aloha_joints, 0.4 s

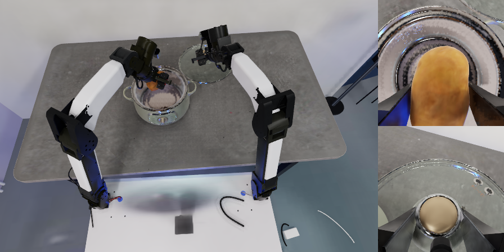R joints 19 111 104 -33 1 0, 525 -130 202, 69 22 -69, 30 -95 1, 46. L joints -30 109 108 -60 -2 0, 409 74 195, 41 -21 -89, -49 -87 -2, 55. Camera -148 -31 867, 46 -1 -89, -5 -100 -1
[-0.526, 1.896, 1.884, -1.053, -0.033, -0.004, 0.62, 0.335, 1.944, 1.812, -0.578, 0.014, 0.002, 0.52]

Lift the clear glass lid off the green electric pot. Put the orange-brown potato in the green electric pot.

[-0.519, 1.913, 1.908, -1.065, -0.031, -0.007, 0.16, 0.335, 1.931, 1.827, -0.538, 0.006, 0.007, 0.00]
